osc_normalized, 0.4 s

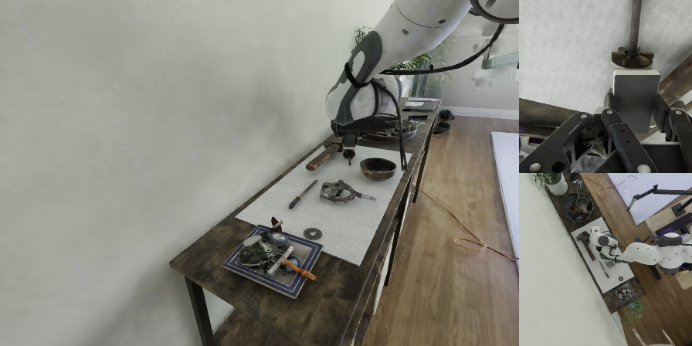R 611 -482 68, 16 -45 -88, 94 34 0, 37. Camera 384 427 408, 50 -74 -45, -84 -53 -7

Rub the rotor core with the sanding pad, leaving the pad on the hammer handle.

[-0.141, 0.188, 0.009, 0.000, 0.000, 0.000, 1.00]
